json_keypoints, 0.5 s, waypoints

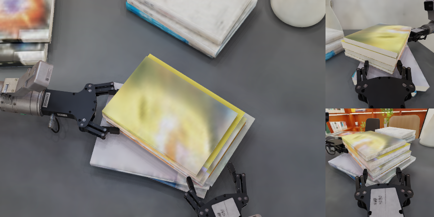R 296 -13 66, 73 67 -8, 68 -74 -1, 70. L 341 201 64, 30 -95 -6, -95 -30 4, 69. Camera 120 3 801, 33 15 -93, 41 -91 0
{"right": {"points": [207.8, -94.2, 76.4, 265.7, 19.7, 66.7, 326.3, -46.5, 66.1]}, "left": {"points": [305.3, 314.7, 71.6, 298.9, 187.0, 65.8, 384.0, 214.1, 62.5]}}

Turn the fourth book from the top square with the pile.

{"right": {"points": [214.9, -98.4, 77.2, 271.1, 16.3, 66.8, 332.7, -49.0, 66.7]}, "left": {"points": [305.6, 311.1, 71.0, 300.2, 183.3, 65.2, 385.0, 211.0, 61.9]}}
